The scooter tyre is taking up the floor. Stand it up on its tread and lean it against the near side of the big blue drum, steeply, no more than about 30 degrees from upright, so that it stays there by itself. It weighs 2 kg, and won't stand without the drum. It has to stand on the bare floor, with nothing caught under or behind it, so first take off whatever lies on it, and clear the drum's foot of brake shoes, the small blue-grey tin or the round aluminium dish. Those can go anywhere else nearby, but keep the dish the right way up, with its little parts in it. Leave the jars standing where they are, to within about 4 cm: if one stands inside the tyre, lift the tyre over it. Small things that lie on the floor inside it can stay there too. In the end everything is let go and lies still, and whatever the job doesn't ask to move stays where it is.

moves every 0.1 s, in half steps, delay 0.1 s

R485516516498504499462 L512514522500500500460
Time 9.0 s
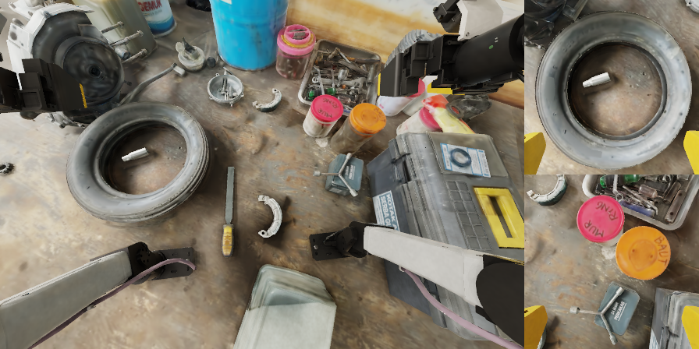C569 R569556317493588547599501511094 L415559304492591541599503513094

R468530534497506501462 L524528544501502498460
R458544546494510501482 L530540563501500498461
R458550549493514500500 L529546565499498497479
R459552547493518500500 L529546565499496497490
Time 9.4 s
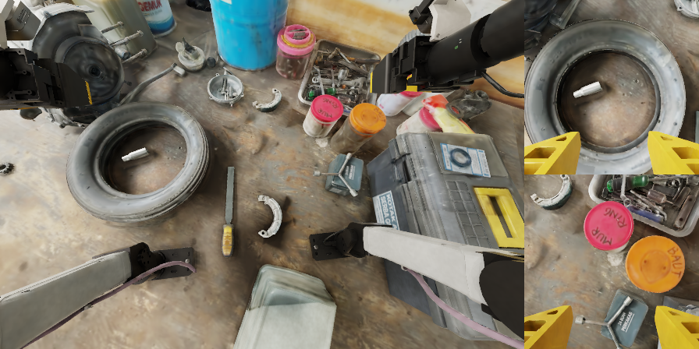C569 R563561322493588547599502512056 L420563312494590542600502509040

R460548546496520499500 L529542562499494497500
R462548547496520499500 L529542562499494497500
R461548549494520498500 L528544564501494498500
R461550549493520500500 L528544564
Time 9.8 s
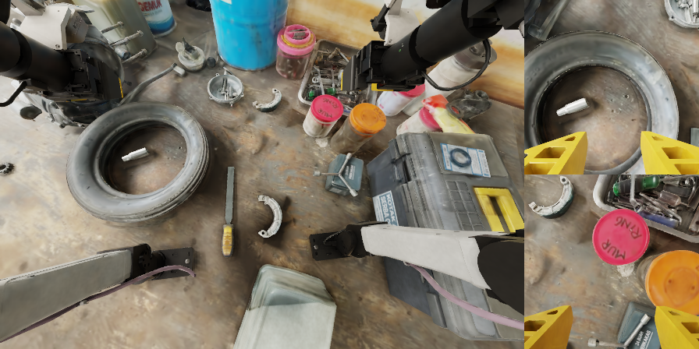C569 R556568329495589545600502507056 L425569321496590542600500508035

R458550549496518499500 L529544562
R460546550497518501500 L529544565498496499500
R458546549496518499500 L528544566
R457546551496518499500 L527542568501496498500
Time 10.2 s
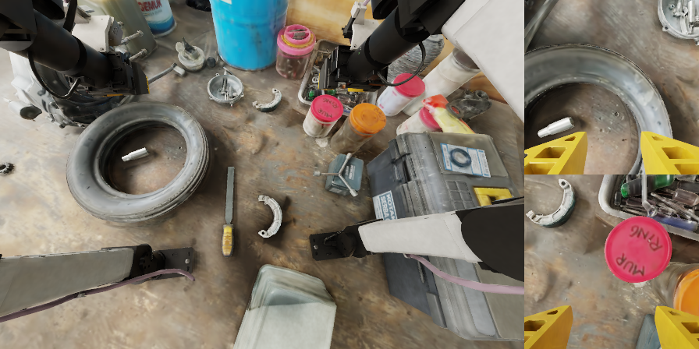C569 R548577338498591542600502500056 L431579333497591542600499508035

R455538557500516500500 L530532570506496499500
R455524561504516501500 L529526572508496498500
R454520563506516499500 L532522576508498498500
R454522563506516499500 L531520580508498498500
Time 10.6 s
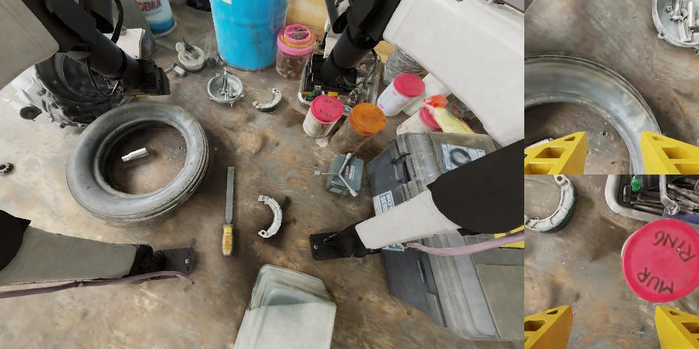C569 R541587345502593537600501494056 L437588343499592540600498507035

R451526564504516501500 L533518581510498499500
R452528562504516501500 L533518581510498499500
R451526564504516501500 L533518581510498499500
R451528564504516501500 L532518583510496499500
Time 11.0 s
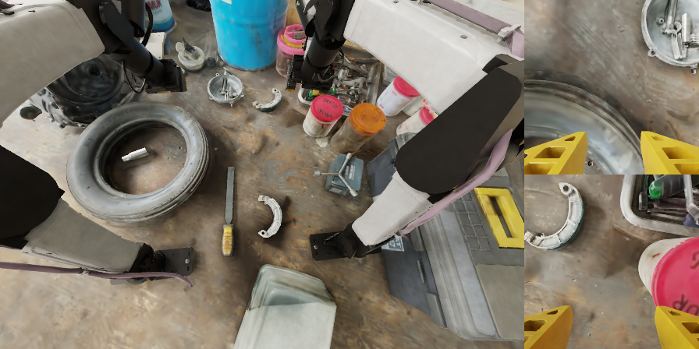C569 R534594353504594535599500488056 L442595352500591541600497506035

R451528564504516501500 L533518581510496499500
R452532559503516499500 L533520581508498498500
R450532558503516499500 L534520582508498498500
R465518542503512499500 L521506562510498499500
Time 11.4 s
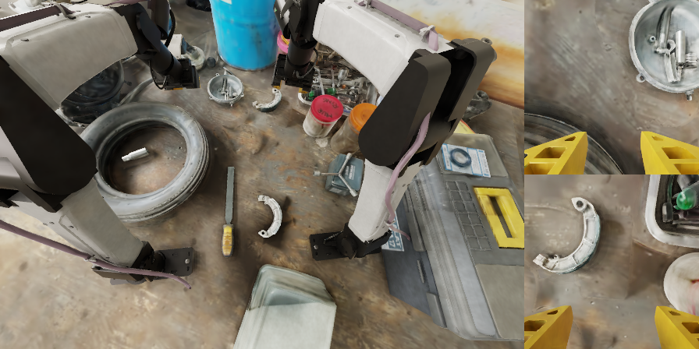C569 R525602363506594533598500482056 L448603365502591541600496506035

R473520537504510501500 L519508555510498499500
R479518536506508499500 L515506553510498499500
R477522538506508499500 L516508559510498499500
R482518527504506498500 L513506542507498500500
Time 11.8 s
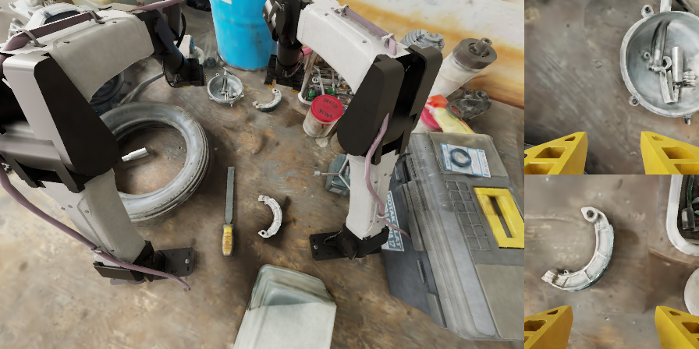C569 R521607369507594533597500478056 L451607372502591542600495505035

R488518518 L510506535507498500500
R493514517 L509500534509498501500
R494512520 L507500536510498499500
R495516518 L507504533507498500500
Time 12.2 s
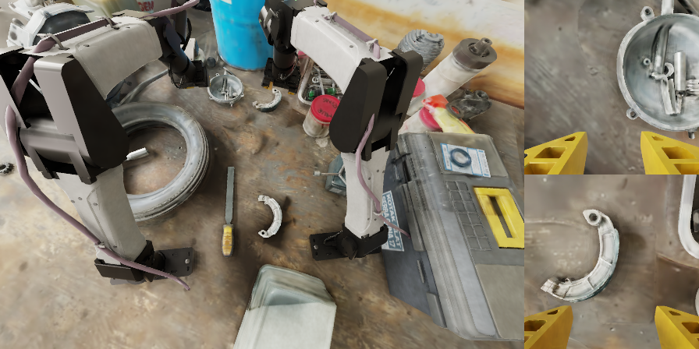C569 R520610370508594532597500476056 L452611374503591542600495505035

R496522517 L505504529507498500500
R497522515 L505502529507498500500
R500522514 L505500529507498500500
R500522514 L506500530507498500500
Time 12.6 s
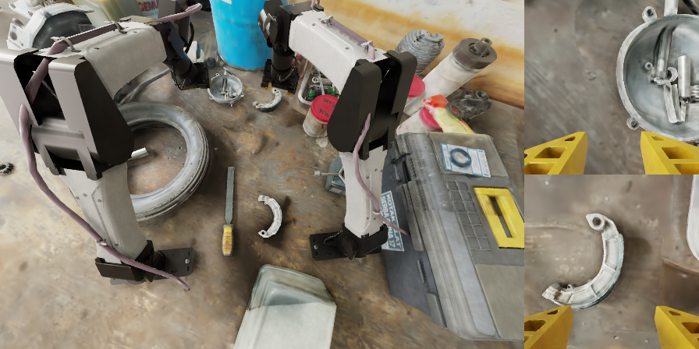C569 R519612372508594533597501476056 L452614376503591542600495505035

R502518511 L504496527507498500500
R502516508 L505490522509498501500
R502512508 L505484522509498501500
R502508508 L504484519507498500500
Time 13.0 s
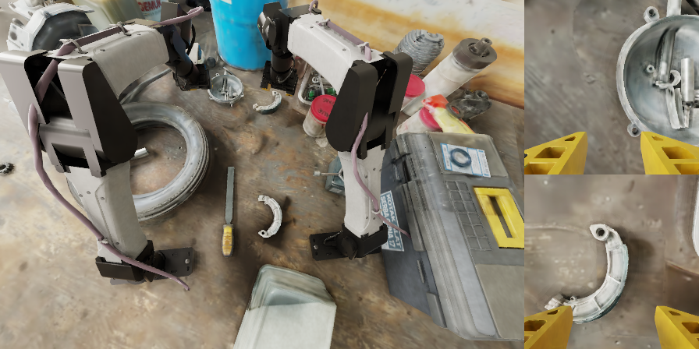C569 R519614373508594533597500476056 L452615377503591542600495505035

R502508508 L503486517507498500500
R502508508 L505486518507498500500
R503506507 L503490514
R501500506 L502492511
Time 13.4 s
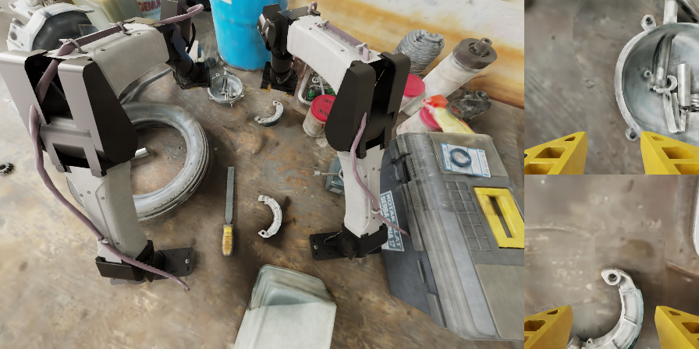C569 R519615373508594533597500476056 L453614379503590544600494506035

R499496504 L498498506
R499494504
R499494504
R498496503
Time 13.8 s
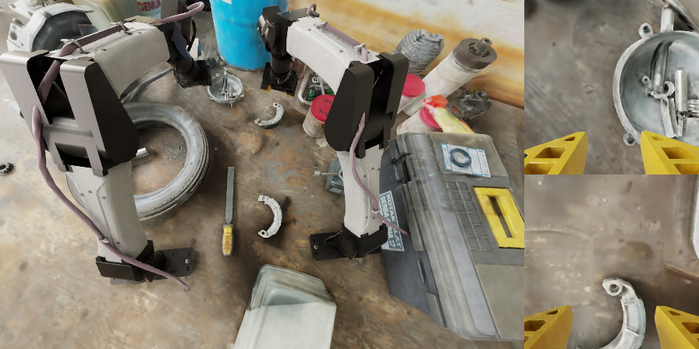C569 R520615373509594533597499476056 L453614380502589545600494506035

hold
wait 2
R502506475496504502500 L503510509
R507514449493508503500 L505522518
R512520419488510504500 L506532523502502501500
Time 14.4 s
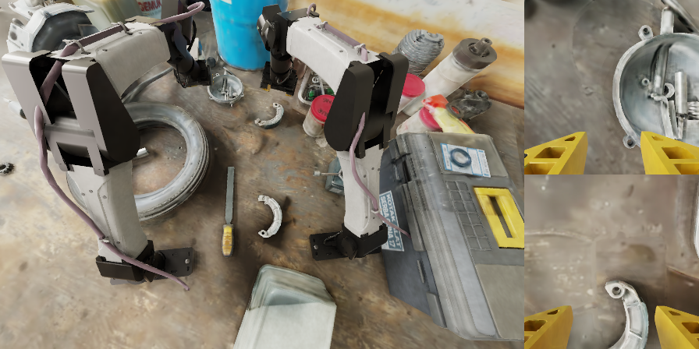C569 R520617373510594533597499474056 L453614381502589546600494506035

R509502410489510505500 L507538522
R501484422496508509500 L507538519
R497484431498508511500 L506534520
R499506454497506508500 L507532519
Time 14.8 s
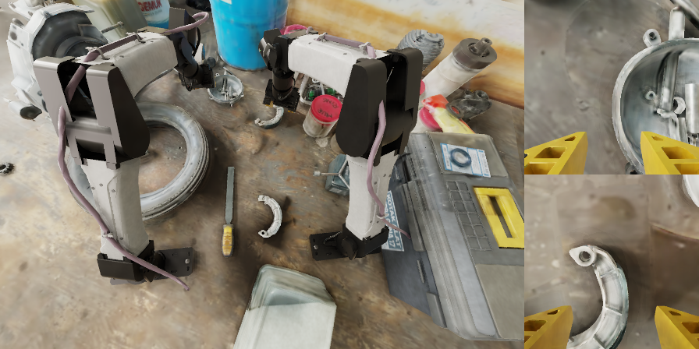C569 R523622362512596527595497469056 L454620385502589546600494506035

R499522476498502506500 L506528516
R499528487 L506524513
R502528487 L505518511
R504532483493498503500 L504514508
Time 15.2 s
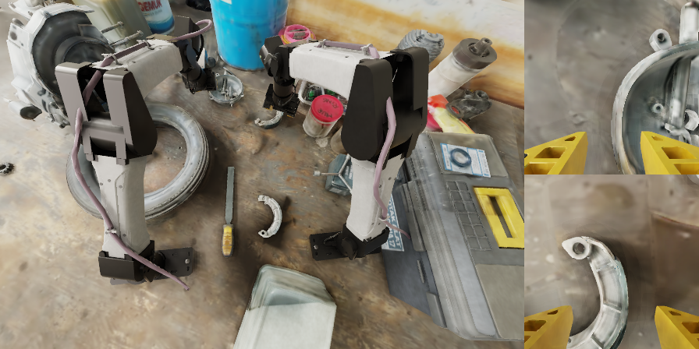C569 R522625361510595529594500467056 L454626388502589546600494506035

R507534483492498502500 L504512508
R505536482490498501500 L504510505
R506540480488498500500 L504510505
R508542481489498498500 L503510502
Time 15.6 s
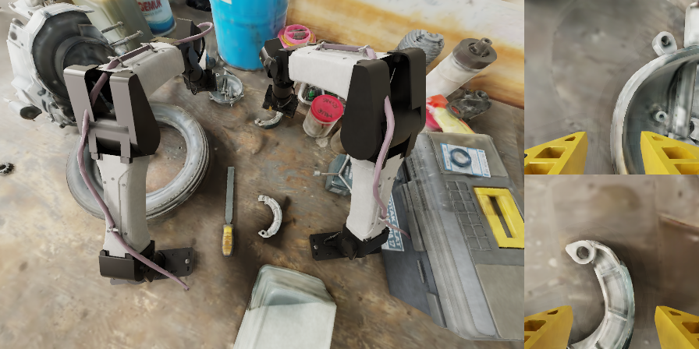C569 R522627361509595530594501467056 L454627389502589546600494506035

R508540484491498499500 L504508505
R509536482491498499500 L502508504
R510530478491498499500 L503506502
R510526478491498499500 L504504498
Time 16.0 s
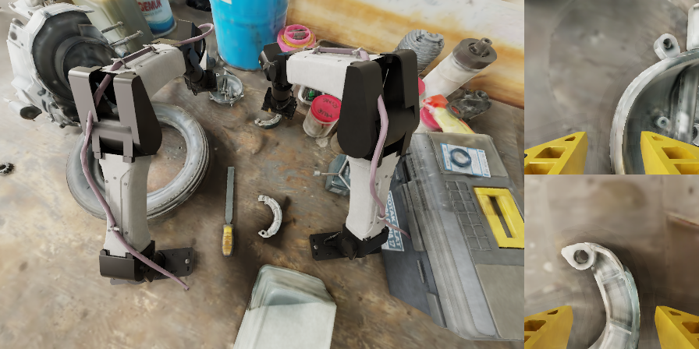C569 R522630362509595530594501467056 L454628390502589546600494506035

R510524478491498499500 L503502499
R510522481491498499500
R510522478491498499500
R508516484493498500500 L502504497
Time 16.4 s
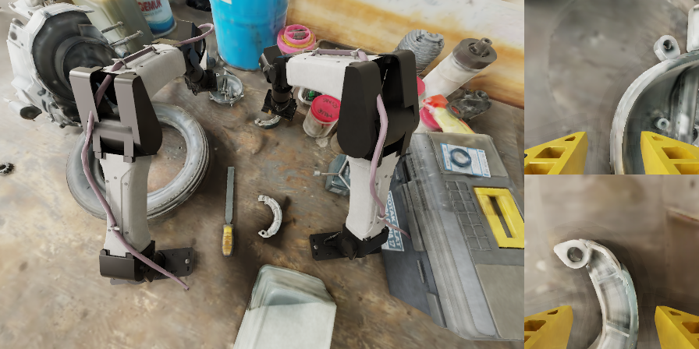C569 R522631361509595528594501467056 L454628390502588547600494506035

R505508489 L502504497
L502504497
L501504496
R499496502 L499504497
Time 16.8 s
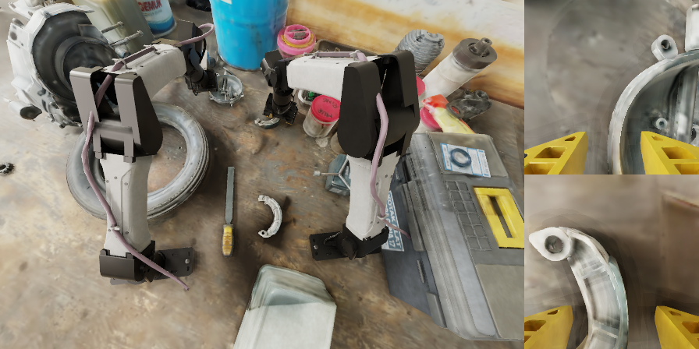C569 R523633359509596526594500467056 L455628390502588547600494506035

R499496502 L499504497
R499496502 L499504497
R501496503 L499504497
R501496503 L499504497
R501496503 L499504497
R499496502 L499504497
R499496502 L499504497
R499496502500500500491 L499502497498500499491
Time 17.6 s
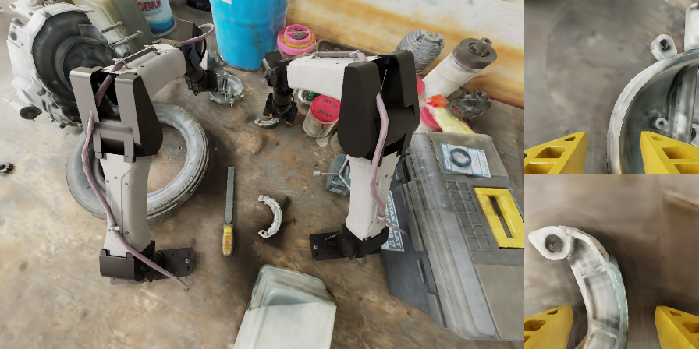C569 R523634359509596526595500468056 L455628390502588547600494505035

R499496502500500500491 L499504497498500499491
R499496502500500500482 L499502497500500500482
R499494502500500500482 L499502497500500500483
R499494502500500500482 L499502497498500499486
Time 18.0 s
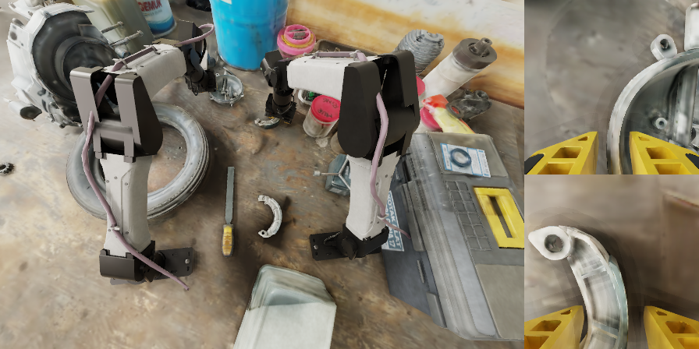C569 R523634359509596526595500468037 L455629390503588547600494505016

R499494502500500500482 L497500498499498502490
R499494504502500501483 L497500498500500500491
R499496504502500501485 L497500498500500500495
R501496503502500501491 L497500498497500501495
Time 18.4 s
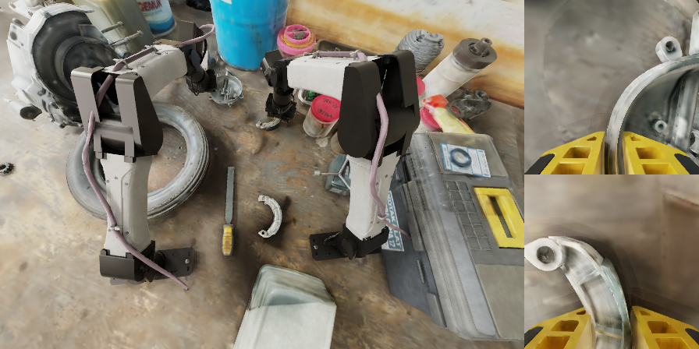C569 R523633359509596525595500468023 L455629390503588547600494505010

R501496503502500501491 L499500497497500501495
R501462498500500500491 L504462493500504500491
R503426492 L508424491500506500491
R507414483 L523418472502520501491
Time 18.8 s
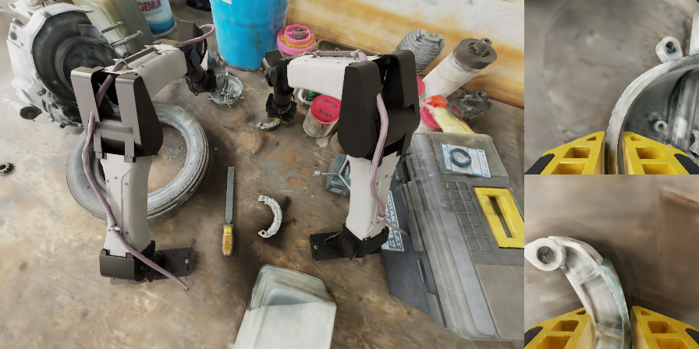C569 R524633357511597522595497468023 L455628389502589545600495506010

R507408478513498506490 L537418465507532500491
R514418461513496506490 L555424457511542498491
R523446439508496503490 L571426451513550494491
R525476433 L582428451514554490491
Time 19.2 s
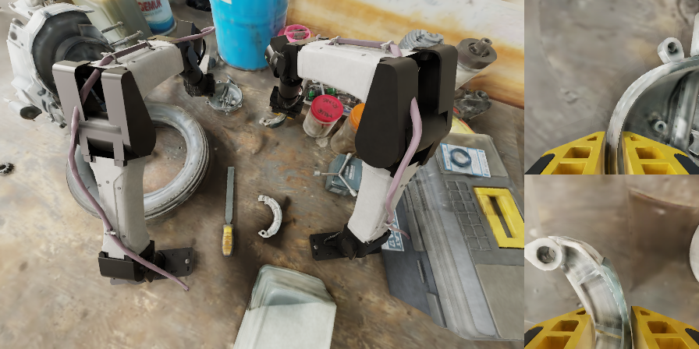C569 R525622354509597524595499468022 L455627382502592539600499498010

R526488431500494500490 L587430447514554490491
R525492430500494500490 L589428448515556488491
R523490432503494502490 L588428450513556487491
R522496433503494502490 L588428450514556485491
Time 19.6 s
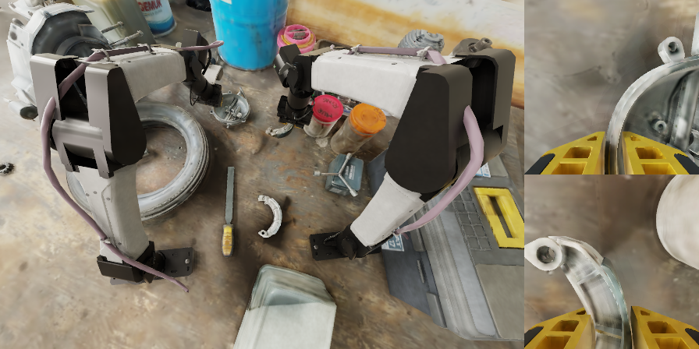C569 R531619342509597524595498470022 L465627370512593536596499472010

R523502432503494502490 L585428451515554484491
R522514433502494501490 L585428448515554484491
R521522435499494502490 L585428451515554484491
R512518456 L568426473517540482491
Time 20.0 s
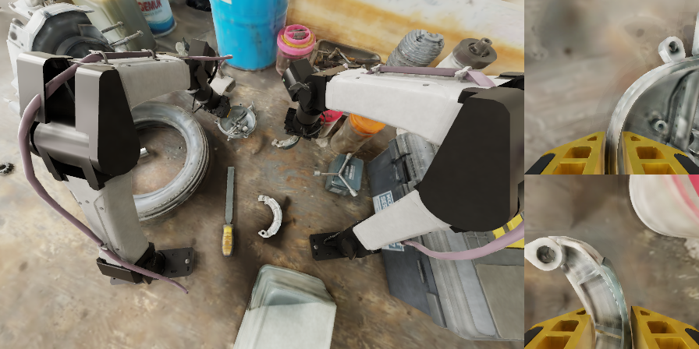C569 R535620331508596526596499472022 L474628359521593530586497449010

R507524464 L561440480517532482491
R504530472 L553450485517526482491
R506534468 L551458484514526483491
R505522474 L548458486510522485492
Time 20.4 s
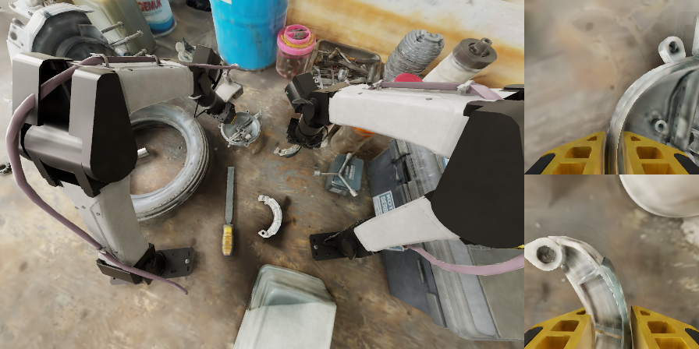C569 R537624327508596526596499473022 L479628355526592528579497439010

R502522479 L543468490509516487491
R502528479 L538476494509512487491
R503534478 L536482493506512487491
R502538475494498498490 L536488493503510488491
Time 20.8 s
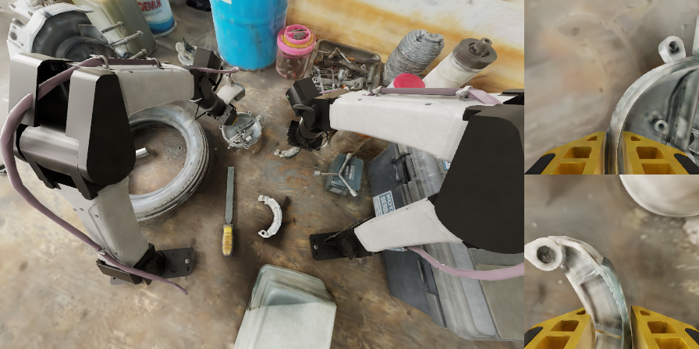C569 R537625327507595529596501473022 L481628354529591529575497434010

R501542472491496499490 L533494493503510488491
R504544469491498499490 L532498492502508489491
R502548468488496500490 L530504491501508491491
R501550462486496500490 L528506490501506491491
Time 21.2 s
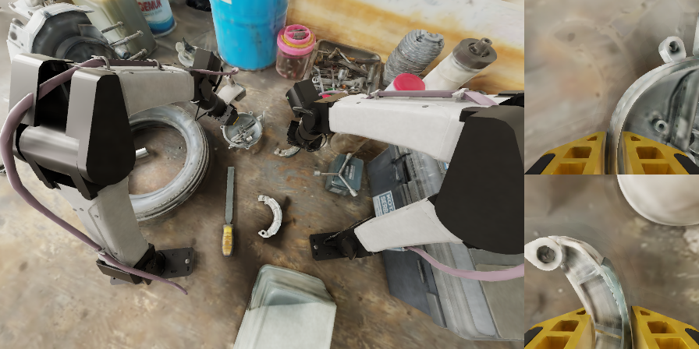C569 R538626329508594533596501473022 L482628354531590530574497433010

R501548462483496501490 L528506490500506493491
R500548460483496501490 L527506489500506493491
R500548460483496501490 L528506490499506494491
R500546460482496502490 L527506489499506494491
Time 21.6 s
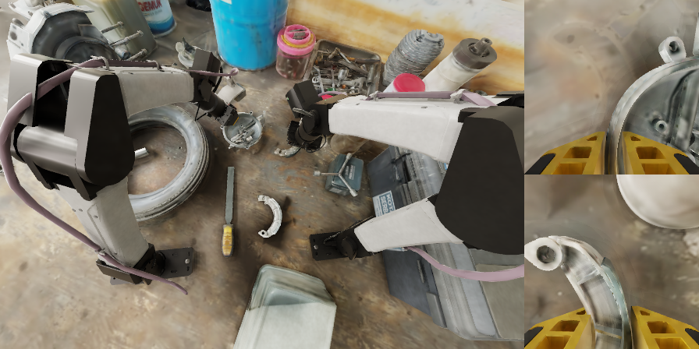C569 R538626329508594534596501473022 L482628354532590531574497432010

R499546458482496502490 L527506489499506494491
R499546458482496502490 L527506489499506494491
R499546458482498502490 L525506490499504494491
R499546458482498502490 L521506490498504496491
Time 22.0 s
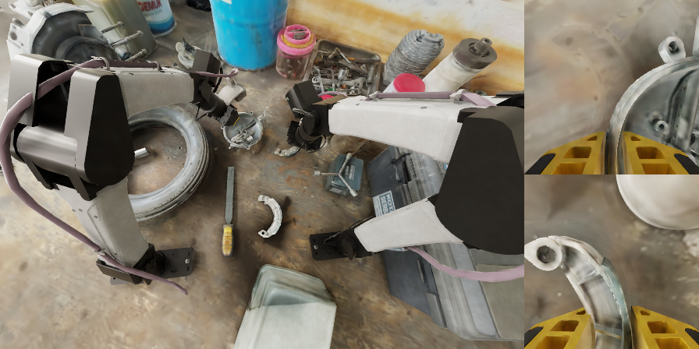C569 R538626329509594534596501473022 L482628354533589531573497432010

R499546458482498502490 L521506490497504498491
R499546458482498502490 L521506490497504498491
R499546458482496502490 L521506490
R499546458482496502490 L521506490
R499546458482498502490 L521506490
R499546458482498502490 L521506490
R499546458482498502490 L521506490
R499546458482498502490 L519506489
R499546458482498502490 L519506489
R499546458482498502490 L519506489
R499546458482498502490 L518506490
R499546458482498502490 L515504491
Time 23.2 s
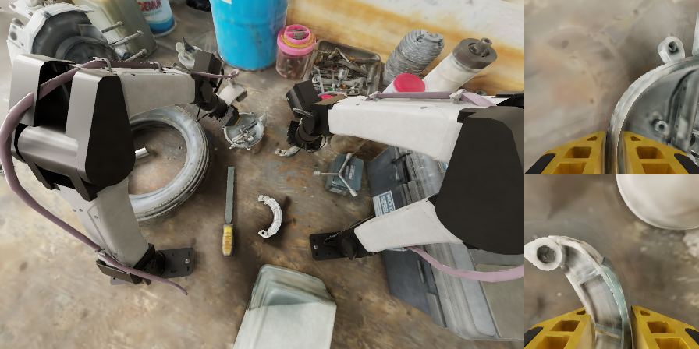C569 R538626329509593535596501473022 L484628354534589531572497431010

R499544458482498502490 L506504494
R499544458479498503490 L496504499
R499544458479498503490 L493502503
R498544460481498504490 L493502503
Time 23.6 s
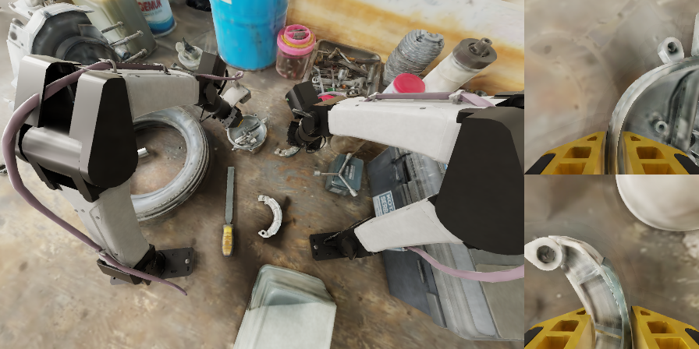C569 R538626329509593535596501473022 L486628353534589530571496430010

R496544462481498504490 L493502503
R498544460481498504490 L493502503
R498544460481498504490 L493500503
R498544460481498504490 L496500502
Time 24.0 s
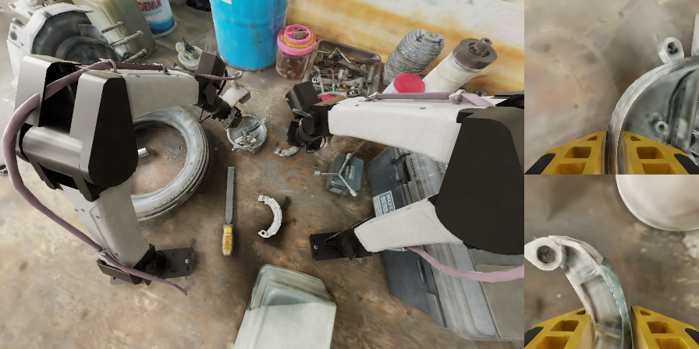C569 R538626329509593535596501473022 L486629353535589530572495430010

R499544458479498503490 L496500502
R499544458479498503490 L496500502
R498544460481498504490 L496500502
R496544462481498504490 L496500502
R498544460481498504490 L498498503
R498544460481498504490
R498544460481498504490
R500500500500500500490 L500500500
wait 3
R487494484494496501490
R473486468489492502490
R464486460486490503490
R454488460487490506490
R459488475493494510490
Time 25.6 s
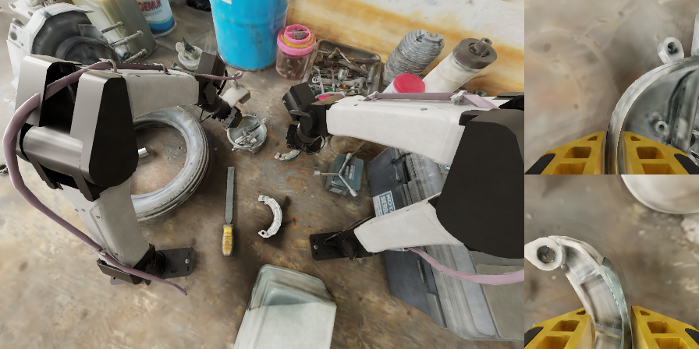C569 R537626325511595529597496477022 L486629353535589530572495430010

R466500490498498511490
R475508498501498510490
R480516494499498509490
R481518492498498506490
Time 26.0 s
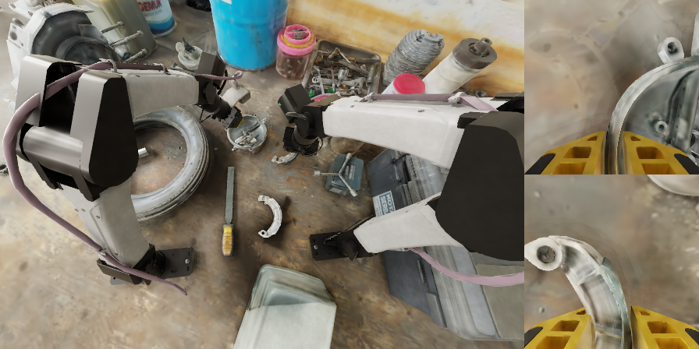C569 R534626323508596528598498479022 L486629353535589530572495430010

R489524488
R491530485493500503490
R492534483493500503490
R494540480492500502490
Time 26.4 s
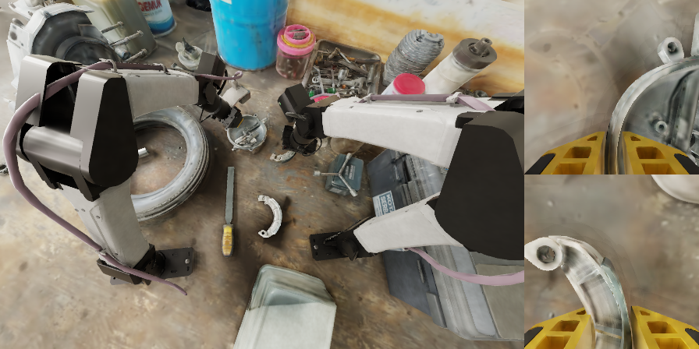C569 R533627324506595530598500479022 L486629353535589530572495430010

R495546475488500500490
R497546472487498498490
R498544467486498500490
R497542465483498501490
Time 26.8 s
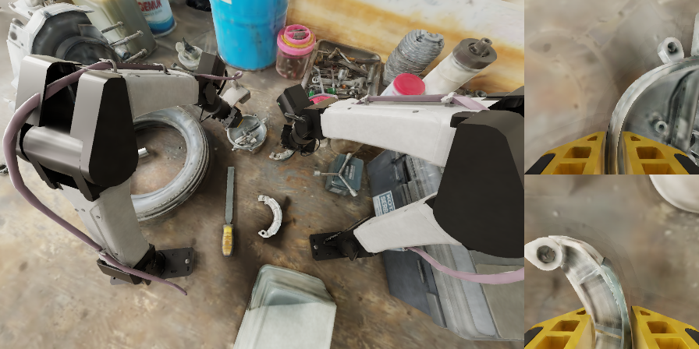C569 R533627326507594534598501479022 L486629353535589530572495430010

R498542463482498502490
R495542463482498502490
R495542463482498502490
R496542462482498502490
R495542463482498502490
R496542462482498502490
R496542462482498502490
R495542463482498502490
R495542463482498502490
R496542462482498502490
R496542462482498502490
R500500500500500500490
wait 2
R497502498
R498484499
R501468498
R499450502
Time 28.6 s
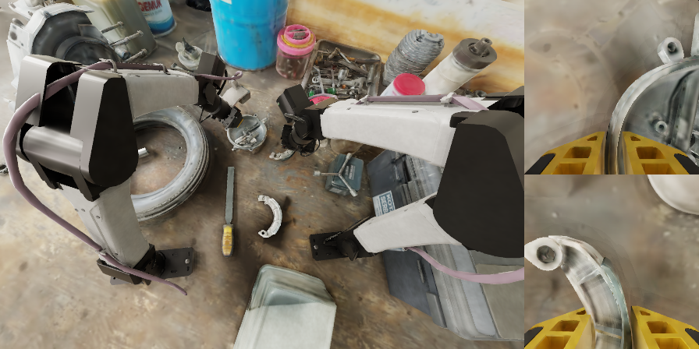C569 R533627326508594533598499479022 L486629353535589530572495430010

R492434509504500505490
R466438504504500508490
R447442501506500509490
R442468493504500508490
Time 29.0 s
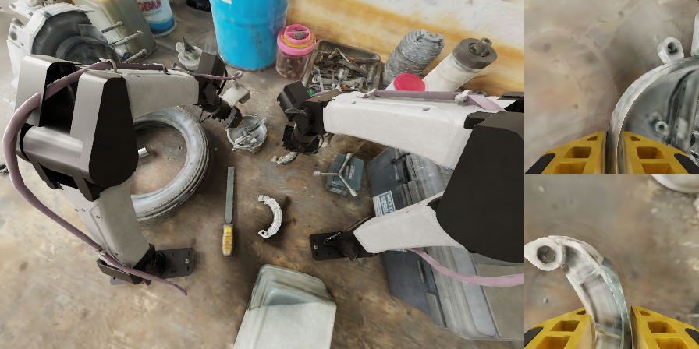C569 R534624322509597525598496480022 L486629353535589530572495430010

R443490489503502509490
R461510501506506506490
R477524509507506504490
R491528511506506502490
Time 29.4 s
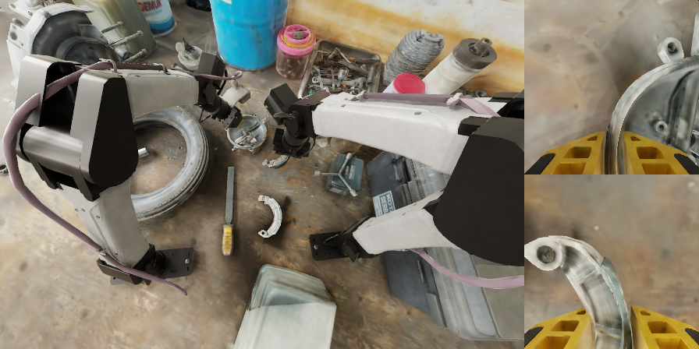C569 R525624319505597523598499482022 L486629353535589530572495430010

R499522502
R501520498
R499518502
R502520501
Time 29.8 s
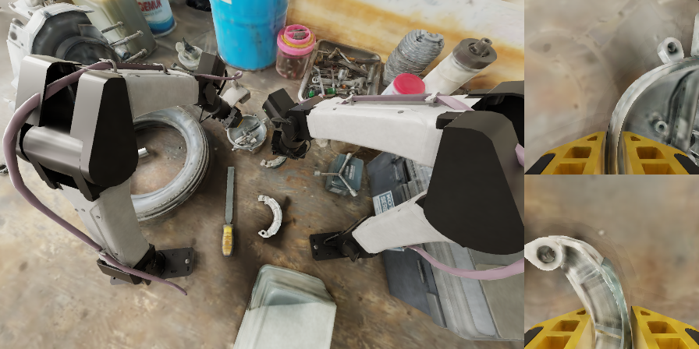C569 R525628319505597524598500481022 L486629353535589530572495430010

R502520501
R500520500
R502518501
R502516501
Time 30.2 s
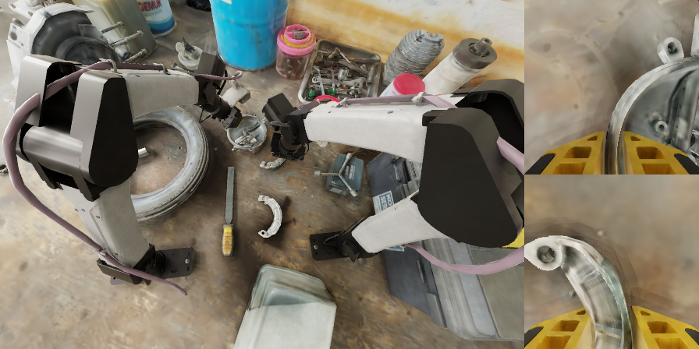C569 R525631319504597524598500481022 L486629353535589530572495430010

R502510501
R502504501
hold
hold
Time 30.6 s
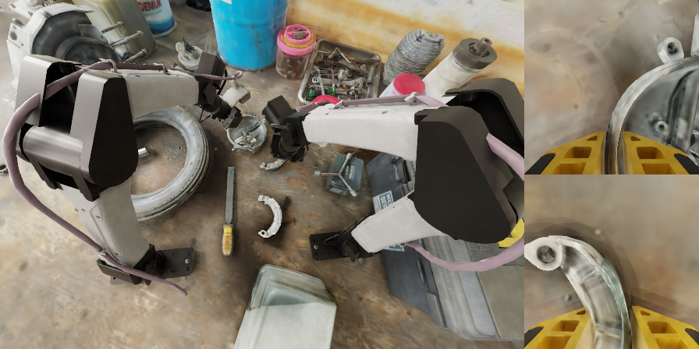C569 R525633319505597524598500481022 L486629353535589530572495430010

hold
R501500503504502498540 L498500499499500502525
R501498503504502498540 L498500499499500502525
R501498503504502498540 L499498502500500500518
R503498502504502498533 L502486511
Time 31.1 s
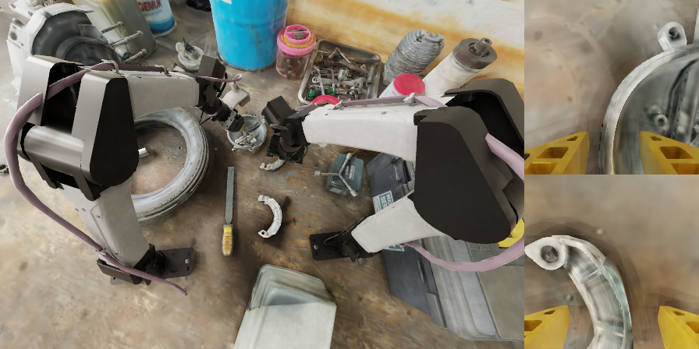C569 R525633319504597524598500480061 L486630351535590528572494431033

R500472500501500498523 L498440511
R496446499500498500508 L496398507503498499500
R486432507 L480374508508492498500
R468420527512496510500 L469354518518486498500
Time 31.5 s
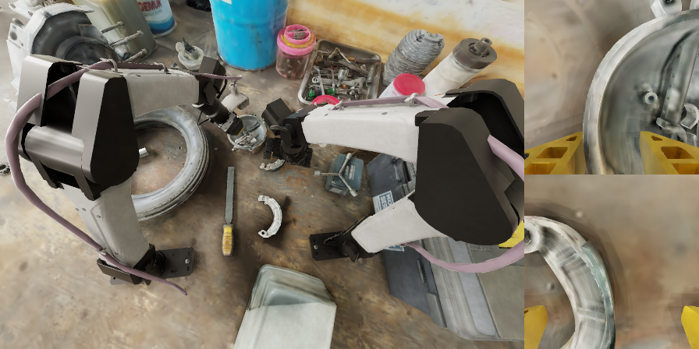C569 R527632316509598520598495480093 L484630347532593519572489431034

R462422528512496510500 L452354514518480498500
R472440520509496508500 L460382517517482497500
R464448519508494510500 L452398511513478499500
R455448518505492511500 L442406500509476501500
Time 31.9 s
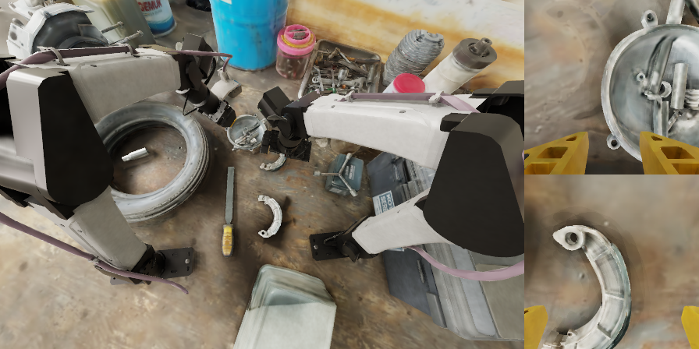C569 R523625318507597522598497482093 L478617345530593522575491435034

R453450517505492511500 L442408500510476499500
R444454516504490512500 L435408498512474500500
R440460511501490513500 L431420485506472502500
R434464509500488512500 L421432474503472502500
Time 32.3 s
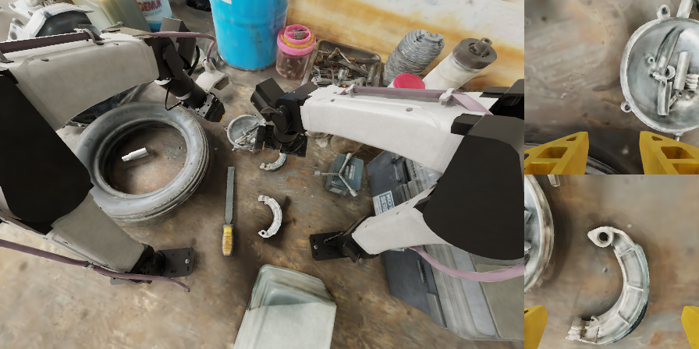C569 R518619319504597524599500486093 L470609343527593524581491442034

R434472509498488511500 L416442471502470504500
R435474508495488511500 L413450469502470504500
R435474508495486511500 L414454467502470504500
R433472507497486512500 L415458466499472504500
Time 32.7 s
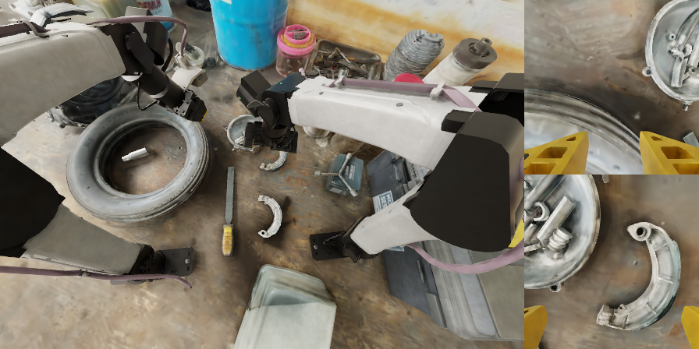C569 R509616319500597523600502492093 L457604338522595523588491453034

R433472507497486512500 L415460466499472504500
R435474505495484511500 L415464466501472506500
R433474507496484509500 L414466463501474506500
R433474504496484509500 L415468461501474506500
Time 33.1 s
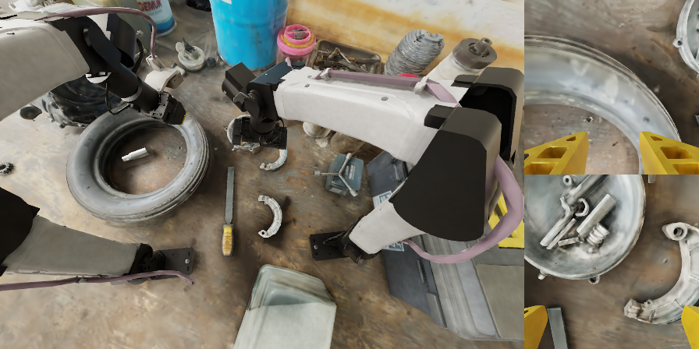C569 R502614319496598521600505497093 L445602332517596522593491464034

R433472504496482509500 L414470463503474507500
R435472505495482511500 L415474461502476508500
R435472505497482512500 L415476461500478507500
R434474502495482511500 L417476459500478507500
